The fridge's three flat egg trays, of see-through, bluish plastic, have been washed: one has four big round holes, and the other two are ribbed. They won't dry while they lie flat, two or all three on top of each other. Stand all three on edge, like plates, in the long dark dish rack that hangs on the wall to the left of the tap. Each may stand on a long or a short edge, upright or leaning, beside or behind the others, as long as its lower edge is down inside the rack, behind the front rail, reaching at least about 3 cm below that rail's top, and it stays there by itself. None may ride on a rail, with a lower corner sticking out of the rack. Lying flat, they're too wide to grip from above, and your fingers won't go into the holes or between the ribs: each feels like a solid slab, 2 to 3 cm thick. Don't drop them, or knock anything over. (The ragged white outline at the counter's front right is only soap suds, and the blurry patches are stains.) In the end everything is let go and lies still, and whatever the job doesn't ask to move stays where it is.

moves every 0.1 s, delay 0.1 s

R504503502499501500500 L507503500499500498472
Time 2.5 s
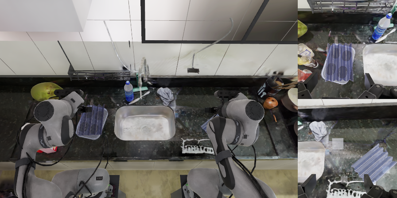C560 R594722362498589546600503500089e582675212 L412720359499587549600500503088e432677208

R509507504498503501500 L513506500499500495472
R521517509496507502500 L532515500496500488476
R534525514494511503500 L551522501494500482485
R547535520491515504500 L571530501492501476495
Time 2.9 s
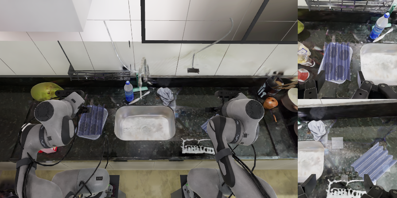C560 R596725362498590544600504497089e581673215 L415722358503588548600495503062e430676208

R556541525488518505500 L583535502490501472500
R562544528487519505500 L589538502490500469500
R565544531486520504500 L590539504490500468500
R566544532485520504500 L589540504489499468500
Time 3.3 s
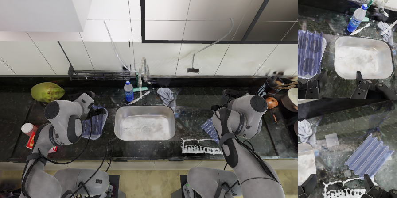C560 R610737368499593536598509481089e580662229 L439732359528587541595468502060e421673212

R566545533485520504500 L588539504489499468500
R566545533485519504500 L588539504488499469500
R566545533485519504500 L587540504488500469500
R566545534486520505500 L585542505489501471500
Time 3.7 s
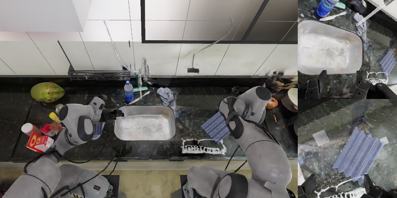C560 R627750375500597523592509461089e584651253 L465743360557575533578438507060e406665226

R564545535487520505500 L583546506490502472500e470466628
R564545535487520506500 L579551509492504475500e501467638
R563546535487520506500 L577554515494505477500e544467635
R562546534486520506500 L575559524498507478500e600467626
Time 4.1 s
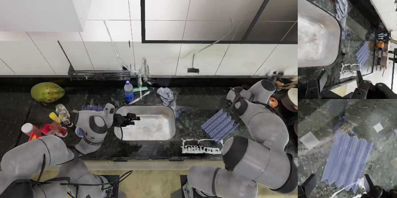C560 R644764383499599511582507444089e591649280 L489755358580555524554417512060e395657255

R560546533486520507500 L575565531501509479500e668476611
R556549532487518506500 L572572540505511481500e728503594
R554551531488516506500 L568578543507512484500e744537583
R538537524491511504500 L552580535506510491500e712550570
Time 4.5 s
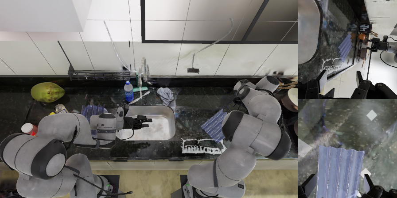C560 R660778391495600500570503429089e598656305 L510763361594531516529405512060e417651282

R530538522494508504500 L552599530506513492500e702583573
R525538520496506503500 L552618525505515494500e681610579
R520537518497505503500 L550633520503516496500e650628581
R518536516498504503500 L547642516500516496500e617639582
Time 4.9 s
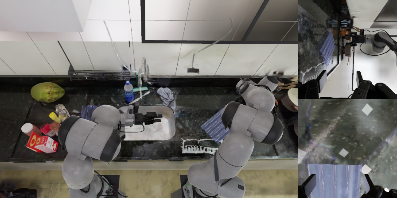C560 R669791396493600494565500424089e605667320 L528767370599509510509400500060e456660299

R513528514499503503500 L539641513497515498500
R510519512 L533625513496514497500
R506509510 L531587515498512494500
R503501509 L533553518500510492500
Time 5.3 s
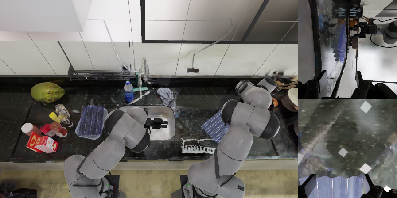C560 R673801398492599492563498422089e608673327 L540803373600507496507400501060e481691318

R502498507 L528527517501507493500
R501496506 L522514515500505494500
R500497505 L514504511499503496500e495517512
R500498504 L508500508499501497500e494509510
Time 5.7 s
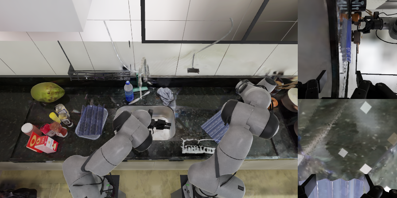C560 R674801399492599492563499422089e609675328 L546814376599503489503400499060e485708324

R500498503 L504498506498501497500
L502498505
L502498503
L502499502
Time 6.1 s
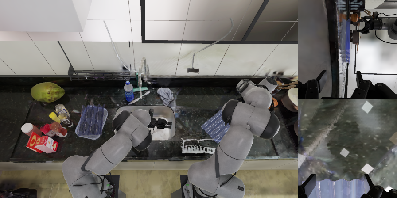C560 R674800400491599493562500421089e609675328 L548814378599501489501400499060e484710326

hold
hold
hold
hold
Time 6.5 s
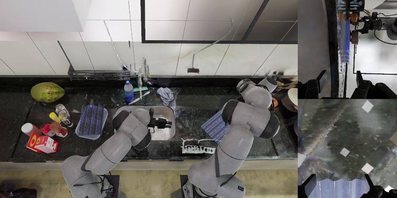C560 R674801400490599493562500422089e609675328 L548814378599500488500400500060e483710327

hold
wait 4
R496514498
R492529496
R490535496
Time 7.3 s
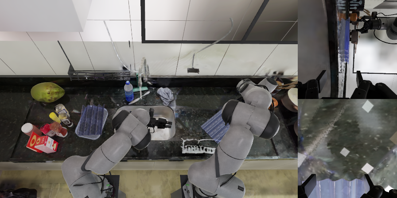C560 R673802400490599492562501422089e609676328 L548814378599500487500400500060e483710327

R487542493
R485543491
R482534486501501498500
R479524482501502498500
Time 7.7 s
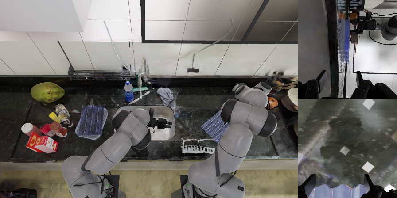C560 R669813398488599491562500422089e610678331 L548814378599500487500400500060e483710327

R476512473501506497500
R473503466501511497500
R468496459501516497500
R465491455501519497500
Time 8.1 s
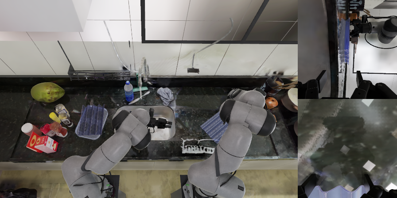C560 R664820392488599491558500419089e609678331 L548814378599500487500400500060e483710327

R470490461501516498500
R468491461501516498500
R466491461501518498500
R471492468501515497500
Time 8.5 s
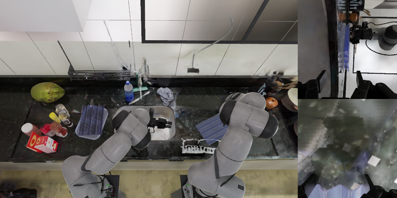C560 R656819382487599493546500411089e605671326 L548814378599500487500400500060e483710327

R467492467501516497500
R464492466501518497500
R469492471501515497500
R465491470501516497500
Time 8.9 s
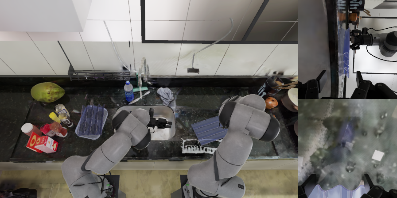C560 R649820374487599495532499405089e602666321 L548814378599500487500400501060e483710327

R462491470501518497500
R467491474501515498500
R463491473501516498500
R460491473502517498500
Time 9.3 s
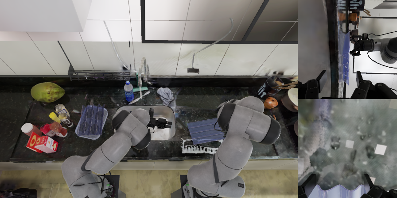C560 R640820367486599496519499402089e598662317 L548814378599500487500400501060e483710327

R467491478502515497500
R461492480502515497500
R457492482502516497500
R463492486501513498500
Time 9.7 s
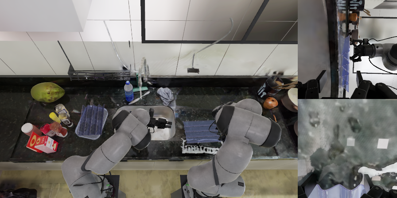C560 R631819362486599498505499400089e595659313 L548814378599500487500400501060e483710327

R459492491501512498500
R457492496502512498500
R465492498502510498500
R465493501502508498500
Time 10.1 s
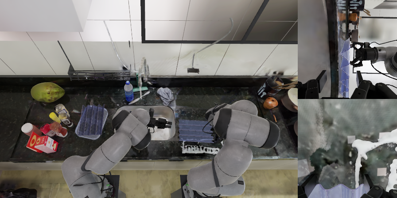C560 R620819360486599499495498400089e592657310 L548814378599500487500400501060e483710327

R468493503502506498500
R475493502502505497500
R477494503502504497500
R479494502501504497500
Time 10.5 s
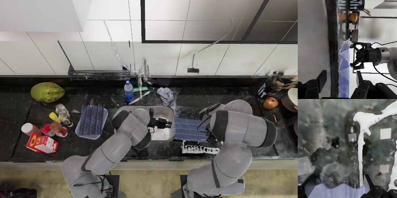C560 R611819362486599500491498400089e589656309 L548814378599500487500400500060e483710327

R481494502501503498500
R486494500502503498500
R488494500502502498500
R490494500502503498500
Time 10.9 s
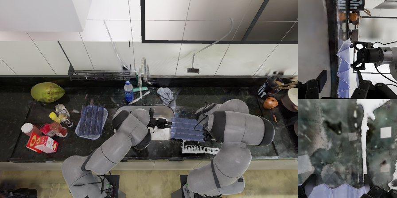C560 R606819364486599499490498400089e587656310 L548814378599500487500400500060e483710327

R490494500502503498500
R489494501502503498500
R489494501502502498500
R489494501502502498500
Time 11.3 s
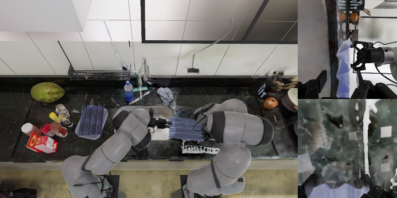C560 R603819365486599500490498401089e586656310 L548814378599500487500400500060e483710327

R491494501502502498500
R494494500502503498500
R496494499502503498500
R498494498502503498500
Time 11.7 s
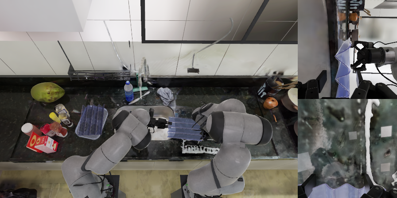C560 R601819365486599499490498400089e585656310 L548814378599500487500400500060e483710327

R498494498502503498500
R498494498502502498500
R498495497
R498496496
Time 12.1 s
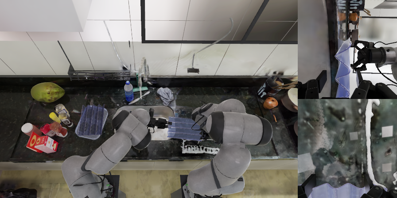C560 R601818366487599501489499401089e585656309 L548814378599500487500400500060e483710327

R499497496
R499498497
R500500499
hold
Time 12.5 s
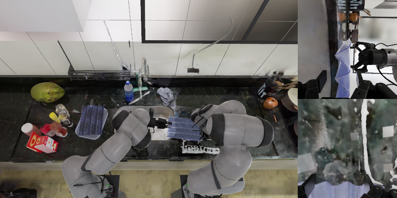C560 R600817365488599502488500401089e585655307 L548814378599500487500400500060e483710327

hold
R501501501
R501501501
R501501501
R501501501
R501501501
R501501501
R501501501
R501501501
R501501501
R501501501
R501502501
R501502500
R501502500
R501502500
hold
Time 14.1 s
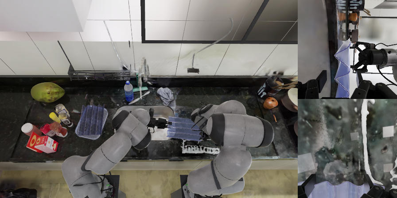C560 R600817365488599502488500401089e585655307 L548814378599500487500400500060e483710327

hold
hold
hold
hold
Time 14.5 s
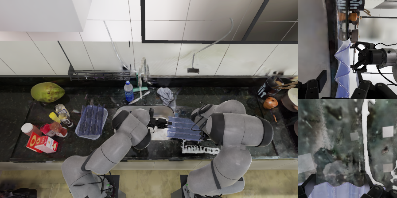C560 R601818365488599502488500401089e585655308 L548814378599500487500400500060e483710327

hold
L500500500500499500460
L500500500500499500460
L500500500500500500460
L501500499500500500460
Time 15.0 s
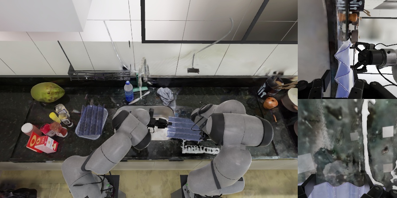C560 R601818365488599502488500401089e585655308 L548814378599500488500400500041e483710327

L501500499500500500463
L501500499500500500473
L501500500500500500477
L501500500500500500477
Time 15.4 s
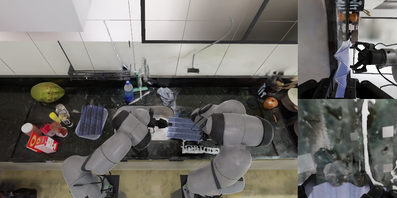C560 R601818365488599502488500401089e585655308 L548814378599500488500400500023e483710327

L501500500500500500477
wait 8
R520491496 L500494501
R540482493 L499488501
R553472490 L497474499500500502490
R556464489 L495462497501500504490
R548454488500502502500 L490446492501500508490
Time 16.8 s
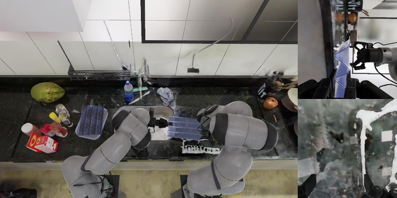C560 R613814363490600501490500401089e588654304 L548811378599499488499400500023e483707326

R539447488501502502500 L486435487500501511490
R528438487501503502500 L478424481499501514490e468404458
R520433487501503502500 L471417478499500516490e452396451
R514433487501503502500 L459415476499498518490
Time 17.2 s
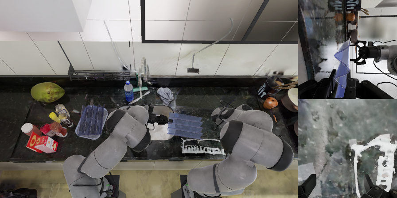C560 R628801360490600500490499400089e592650290 L546794377599509488509400496023e479689317

R511436488501503502500 L450414474499496519490
R506450490501503502500 L440419472499495520490
R503463492 L435422470499495520490
R499479495 L430424470498495519490
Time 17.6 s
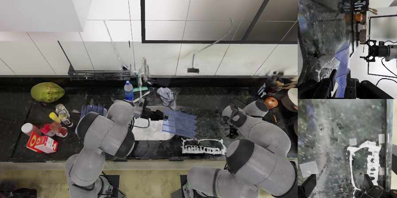C560 R633784357488599502490501401089e592648273 L532773373595531491531405495023e460663301

R497489498 L429422471499494517490
R497495499 L431413473500494514490
R497498500 L435401477503493511490
R497498500 L436390483505492509490e372520397
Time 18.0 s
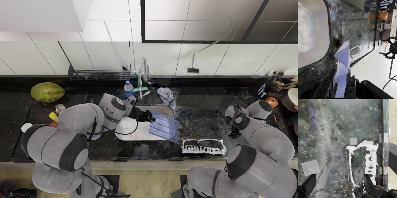C560 R634780356488599503490501401089e591648268 L510764363581558491558419501023e424650283

R497498500 L433388488507491509490
R497498501 L424403492506488513490
R498497502 L419426491502487517490
R498497502 L416444495497484520490
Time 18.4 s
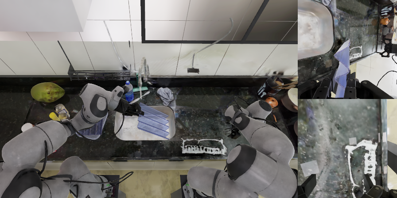C560 R634780356488599501488500401089e591648268 L491734360574568500568426500023e399655256

R499498502 L416453502495482522490
L415455510493480523490
L414454516493479523490
L413454521492477523490
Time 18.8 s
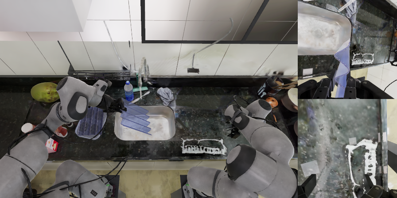C560 R633780356488599501488500401089e591648268 L467719358559580510579440513023e399661236

L412455523491476523490
L413457528491475521490
L413460533491473520490
L415466543490471517490
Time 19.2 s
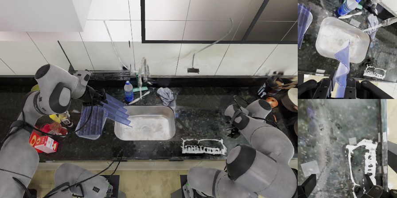C560 R633780356488599501488500401089e591648268 L443706362540590517584457533023e406660233

L417471551490468514490
L419476560491465510490
L419480566491463507490
L419483570492462505490
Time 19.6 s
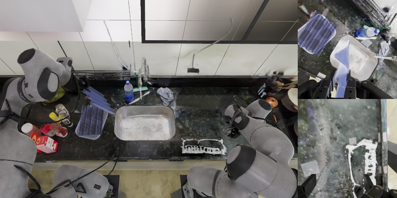C560 R633780356488599501488500401089e591648268 L421698374526594522573466559023e412655241

L419485574493461505490
L422486577494462505490
L425486579495463504490
L435487580496466504490
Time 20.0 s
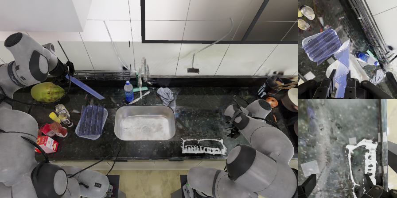C560 R633780356488599501488500401089e591648268 L401694390517595525548470582023e417650258

L445488581496468503490
L460490582497473502490
L470493582497476502490
L478495580497479502490
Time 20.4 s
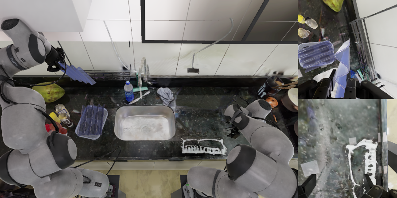C560 R633780356488599501488500401089e591648268 L387691410509596528524471593023e419649280

L483496578496481503490
L486497573496484503490
L488497569496485503490
L488498559496487503490
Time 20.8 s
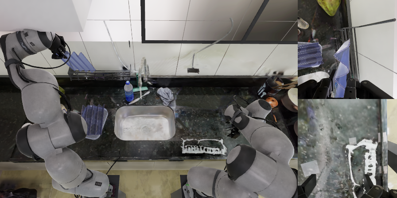C560 R633780356488599501488500401089e591648268 L385690430505596529509471595023e421655302

L488499551497489503490
L488500539497491504490
L489501529497493504490
L490501518497494503490
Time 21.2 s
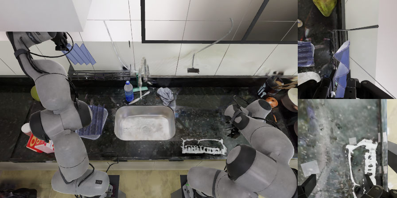C560 R633780356488599501488500401089e591648268 L384690443503596528501472596023e420664318

L491501511498495503490
L492501506498496502490
L493501503498496502490e491512512
L493501502498497501490
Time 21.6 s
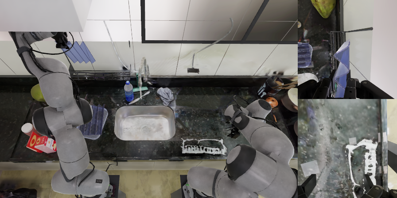C560 R633780356488599501488500401089e591648268 L383690447501596528500472596023e418668323

L492503501497497502490
L490502501498497503490
L494498503499498503490
L499495503
